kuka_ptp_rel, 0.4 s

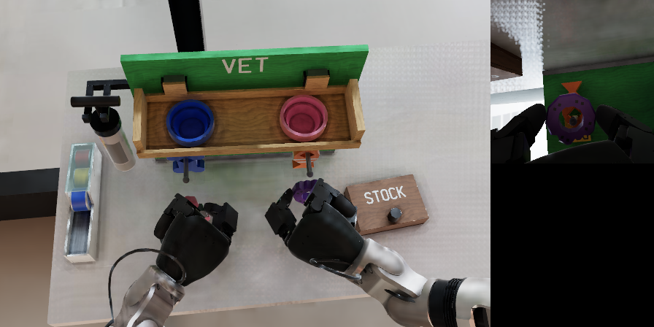R joints -38 -42 89 8 -92 48 -20, 321 -63 86, 87 -7 -49, 14 98 10, 51, tips -14 52 130, -16 113 128, -47 42 59. L joints -25 43 -70 10 82 35 34, 318 104 55, 77 11 -63, 33 -91 25, 33, tips 7 64 125, 9 105 132, 45 42 55. Camera 51 56 776, 43 -4 -90, -10 -100 0

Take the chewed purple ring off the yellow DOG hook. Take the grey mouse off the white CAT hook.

R: PTP_REL {A1 1.10, A2 -0.24, A3 -5.37, A4 -8.47, A5 15.50, A6 -4.47, A7 5.24}
R: GRIP(30.8)
L: PTP_REL {A1 3.25, A2 -3.30, A3 3.05, A4 -7.57, A5 -10.96, A6 5.22, A7 -7.95}
L: GRIP(13.4)
